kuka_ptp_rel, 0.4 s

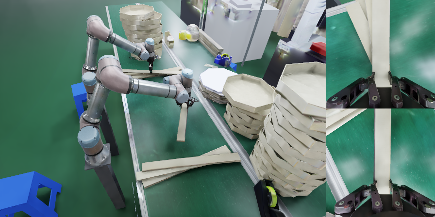R joints 93 -61 85 -114 -90 -61, 658 -140 106, 0 0 -100, -90 43 0, 41. L joints 96 -68 105 -126 -90 26, 553 498 59, 0 0 -100, 34 94 0, 43. Camera 246 -1043 1047, 19 69 -69, 96 -27 -1

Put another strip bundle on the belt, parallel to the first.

R: PTP_REL {A1 6.57, A2 8.72, A3 -13.66, A4 5.15, A5 0.15, A6 -7.31}
R: GRIP(0.9)
L: PTP_REL {A1 -0.03, A2 -1.76, A3 -1.44, A4 3.26, A5 0.01, A6 -0.03}
L: GRIP(0.5)
